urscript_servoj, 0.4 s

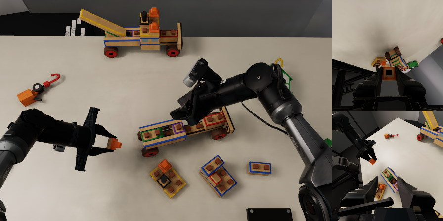R joints 17 100 -79 52 66 -58, 325 -36 221, 5 73 -68, 84 -39 -37, 47. L joints 8 89 -48 -50 61 -43, 264 153 123, 7 -67 -74, 94 -20 28, 30. Camera 9 5 865, 43 -1 -90, 0 -100 1
servoj([0.2984, 1.7525, -1.3765, 0.9010, 1.1508, -1.0196]) # right
rq_move(135) # right
servoj([0.1316, 1.5607, -0.8365, -0.8781, 1.0665, -0.7484]) # left
rq_move(177) # left

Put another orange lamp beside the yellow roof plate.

servoj([0.3264, 1.7207, -1.3103, 1.1735, 1.1096, -0.6256]) # right
rq_move(136) # right
servoj([-0.0323, 1.5174, -0.8984, -1.3424, 0.9250, -0.7392]) # left
rq_move(208) # left
